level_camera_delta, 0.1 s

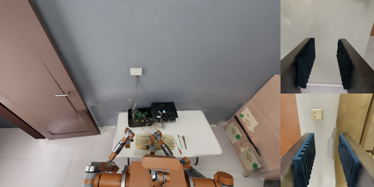R 106 1307 458, -1 100 0, -2 0 100, 24. L -129 1274 512, -1 100 0, 4 0 -100, 25. Camera 1374, 0 71 70, 100 0 0

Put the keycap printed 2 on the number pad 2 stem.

R479519489499500500501 L500500500500500500499
